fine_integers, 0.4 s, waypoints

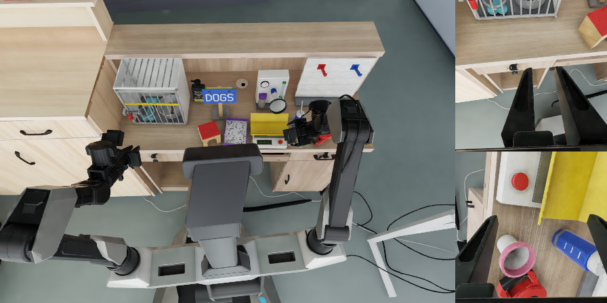R 407 -318 98, 39 38 -84, 88 10 46, 78. L 315 266 265, 82 -18 -55, -19 -98 4, 19. Camera -109 -16 997, 46 -3 -89, -10 -100 -2
40719,-31777,9833,18781,22778,8653,7765,31522,26579,26463,26464,-2216,14248,1941

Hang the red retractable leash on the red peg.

42349,-42046,9182,17347,26156,2378,9024,31517,26571,26453,26458,-2215,14241,1994
